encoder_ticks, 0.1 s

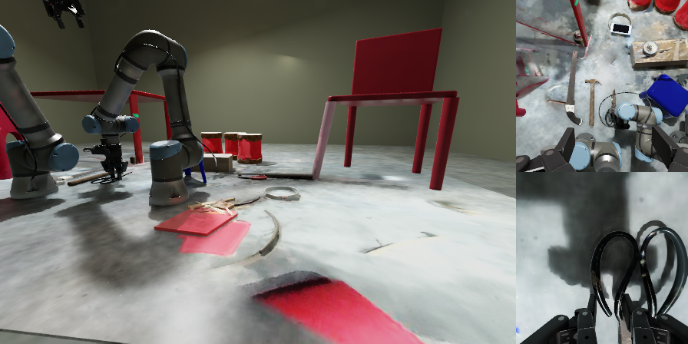R joints -10 -98 -130 -43 89 -98, 206 82 28, -1 0 -100, 4 100 0, 34. L joints -94 -68 -46 -136 92 -4, 172 169 707, 38 -1 -93, 0 -100 0, 88. Camera -838 -757 312, 97 10 -21, 11 -99 1
1935,933,568,1561,3060,932,34,976,1280,1528,499,3097,2003,88

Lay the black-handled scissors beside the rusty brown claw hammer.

1935,921,562,1577,3060,933,5,976,1280,1528,499,3097,2003,88
